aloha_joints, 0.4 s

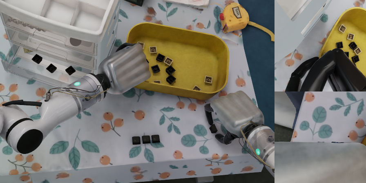R joints 12 -78 8 -97 -74 48 -37, 288 -290 6, -12 30 -94, 95 32 -2, 24, tips -11 98 112, -27 120 138, -27 80 81, -39 88 64, -56 85 55. L joints -70 -115 -8 -61 70 47 64, 426 -86 48, 38 -7 -92, 29 -94 19, 3, tips 1 100 106, 23 108 136, 24 80 83, 37 88 66, 53 88 56. Camera 2 9 866, 41 -13 -90, -7 -99 11
[-1.219, -2.010, -0.146, -1.063, 1.219, 0.828, 1.119, 0.03, 0.001, 0.100, 0.106, 0.023, 0.108, 0.136, 0.024, 0.080, 0.083, 0.037, 0.088, 0.066, 0.053, 0.088, 0.056, 0.214, -1.362, 0.139, -1.685, -1.297, 0.831, -0.649, 0.23, -0.011, 0.098, 0.112, -0.027, 0.120, 0.138, -0.027, 0.080, 0.081, -0.039, 0.088, 0.064, -0.056, 0.085, 0.055]

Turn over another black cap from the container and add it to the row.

[-1.219, -2.010, -0.146, -1.063, 1.219, 0.828, 1.119, 0.00, 0.002, 0.100, 0.106, 0.023, 0.107, 0.136, 0.024, 0.080, 0.083, 0.037, 0.088, 0.066, 0.053, 0.088, 0.056, 0.182, -1.521, 0.132, -1.829, -1.057, 1.082, -1.273, 0.31, -0.010, 0.098, 0.112, -0.027, 0.120, 0.138, -0.027, 0.080, 0.081, -0.039, 0.088, 0.064, -0.056, 0.085, 0.055]
